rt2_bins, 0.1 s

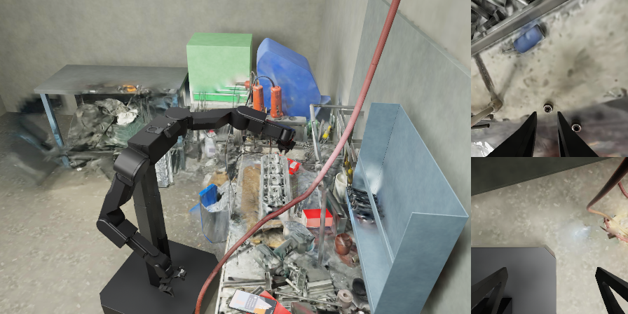R 312 -271 -327, 44 0 -90, 0 -100 0, 99. L 604 562 35, -15 19 -97, 98 -11 -18, 22. Base. Camera 981 -1189 1214, -30 77 -56, 93 36 0

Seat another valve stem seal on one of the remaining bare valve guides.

0 128 128 128 128 128 128 2 128 128 126 129 128 128 195 128 128 128
